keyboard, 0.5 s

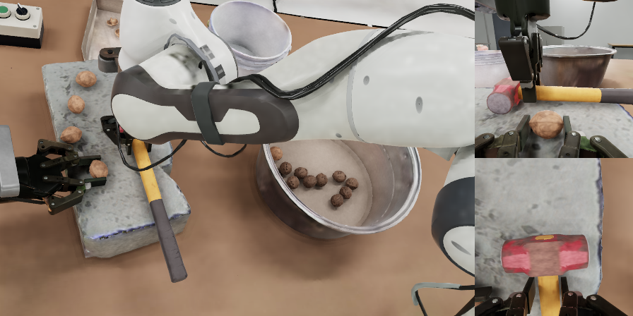R -4 728 454, 1 100 -4, 94 0 34, 34. L -72 736 395, 92 16 35, 35 0 -94, 42. Camera 847, 22 83 52, 97 -25 0

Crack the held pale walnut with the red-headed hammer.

R> d6 r40 w2 z18 L> a6 r11 s4 j1 z10
